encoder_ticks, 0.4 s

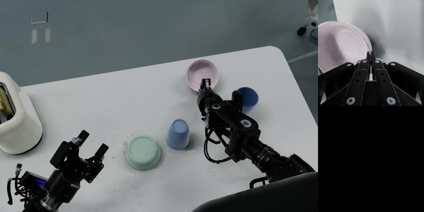R joints 45 6 55 37 -45 -30 -24, 574 -202 33, 71 -13 -69, -68 12 -72, 3. L joints 2 26 -66 -83 43 -39 -25, 386 154 235, 66 -72 20, 11 36 93, 86. Camera 87 60 914, 46 -10 -88, -21 -98 0
2558,2115,2678,2466,1533,1710,1780,3,2067,2341,1301,1100,2541,1599,1761,86

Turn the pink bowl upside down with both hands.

2553,2106,2675,2489,1531,1701,1766,0,2065,2342,1306,1081,2491,1603,1805,87
